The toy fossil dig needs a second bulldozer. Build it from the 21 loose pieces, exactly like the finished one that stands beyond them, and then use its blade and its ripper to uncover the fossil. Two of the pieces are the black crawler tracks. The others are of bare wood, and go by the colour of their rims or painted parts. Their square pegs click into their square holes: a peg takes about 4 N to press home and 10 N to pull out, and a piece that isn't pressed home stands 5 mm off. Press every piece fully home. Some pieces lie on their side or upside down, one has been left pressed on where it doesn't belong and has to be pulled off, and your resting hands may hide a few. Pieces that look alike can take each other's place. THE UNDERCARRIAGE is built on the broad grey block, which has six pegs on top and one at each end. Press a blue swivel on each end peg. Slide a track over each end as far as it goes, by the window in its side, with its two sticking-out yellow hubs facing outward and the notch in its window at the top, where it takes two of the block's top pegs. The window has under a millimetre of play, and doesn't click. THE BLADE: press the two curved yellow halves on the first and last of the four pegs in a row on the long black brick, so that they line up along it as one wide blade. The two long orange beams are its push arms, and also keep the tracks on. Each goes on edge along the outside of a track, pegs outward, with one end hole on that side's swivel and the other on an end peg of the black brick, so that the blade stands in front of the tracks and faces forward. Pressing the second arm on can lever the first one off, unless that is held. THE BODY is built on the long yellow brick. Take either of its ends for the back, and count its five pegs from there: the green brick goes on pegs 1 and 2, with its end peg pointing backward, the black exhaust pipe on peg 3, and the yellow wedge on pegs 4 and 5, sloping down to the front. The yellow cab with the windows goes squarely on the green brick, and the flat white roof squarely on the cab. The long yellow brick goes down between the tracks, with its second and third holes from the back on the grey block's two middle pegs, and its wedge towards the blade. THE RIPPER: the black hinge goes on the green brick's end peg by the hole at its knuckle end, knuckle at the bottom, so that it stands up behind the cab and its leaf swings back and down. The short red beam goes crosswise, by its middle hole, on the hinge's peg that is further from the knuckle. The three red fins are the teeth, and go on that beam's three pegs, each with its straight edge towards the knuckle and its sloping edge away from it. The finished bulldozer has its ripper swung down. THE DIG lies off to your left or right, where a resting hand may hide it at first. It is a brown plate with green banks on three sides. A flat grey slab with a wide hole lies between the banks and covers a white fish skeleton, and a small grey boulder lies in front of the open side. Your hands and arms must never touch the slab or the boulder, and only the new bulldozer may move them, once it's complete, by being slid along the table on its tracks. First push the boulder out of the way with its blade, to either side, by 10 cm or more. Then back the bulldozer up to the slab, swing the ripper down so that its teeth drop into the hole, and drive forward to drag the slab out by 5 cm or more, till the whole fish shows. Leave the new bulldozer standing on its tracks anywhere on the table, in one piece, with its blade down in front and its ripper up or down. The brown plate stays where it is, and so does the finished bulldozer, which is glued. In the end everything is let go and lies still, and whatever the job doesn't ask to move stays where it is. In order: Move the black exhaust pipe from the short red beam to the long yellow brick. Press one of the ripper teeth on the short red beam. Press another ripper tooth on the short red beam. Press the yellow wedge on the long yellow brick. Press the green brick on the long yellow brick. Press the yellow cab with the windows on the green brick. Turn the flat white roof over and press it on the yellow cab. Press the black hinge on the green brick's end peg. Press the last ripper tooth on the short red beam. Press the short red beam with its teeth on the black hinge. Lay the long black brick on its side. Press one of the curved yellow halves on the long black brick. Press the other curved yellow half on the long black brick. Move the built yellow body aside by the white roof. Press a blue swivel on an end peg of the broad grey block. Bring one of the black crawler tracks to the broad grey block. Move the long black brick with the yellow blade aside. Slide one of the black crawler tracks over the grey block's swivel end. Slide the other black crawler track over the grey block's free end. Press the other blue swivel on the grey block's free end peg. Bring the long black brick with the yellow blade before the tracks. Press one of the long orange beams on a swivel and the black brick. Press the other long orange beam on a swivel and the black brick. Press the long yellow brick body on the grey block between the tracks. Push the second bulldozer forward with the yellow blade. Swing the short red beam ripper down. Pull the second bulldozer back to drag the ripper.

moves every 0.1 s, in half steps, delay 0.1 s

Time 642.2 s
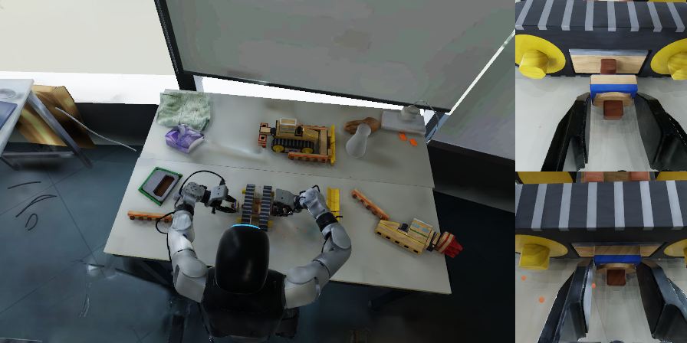C560 R513771369428569509513500599031e559726321 L481771372586550490488499401031e442731334

L497490516504496499490
L495486518506494498490
L492484521508494499490
L492482520508494499490
L495484518506496500490
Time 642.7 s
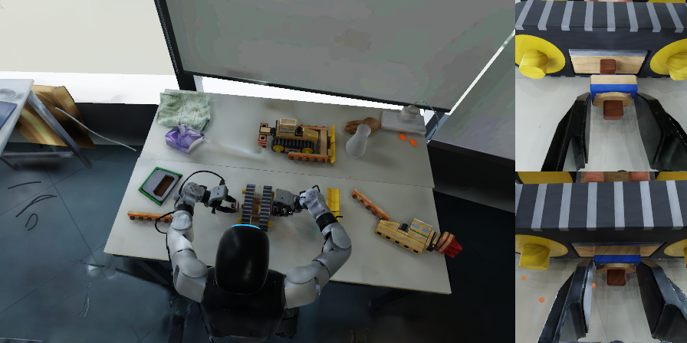C560 R513771369428569509513500599031e559726321 L481772372586550489488499401031e442731334

L494484521508494499490
L496486520506494498490
L494486521508494499490
L492484521508494499490
L492482521508494499490
